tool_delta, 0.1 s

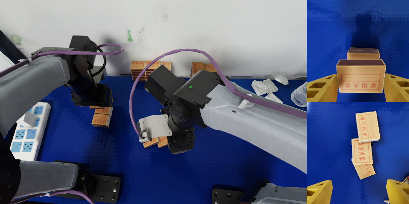R 17 522 169, -17 98 3, -20 -6 98, 61. L -218 545 285, -4 99 11, 100 5 -5, 49. Camera 619, -6 89 46, 100 7 0

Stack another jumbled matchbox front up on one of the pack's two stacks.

R514516526495497496501 L497504511494500506493
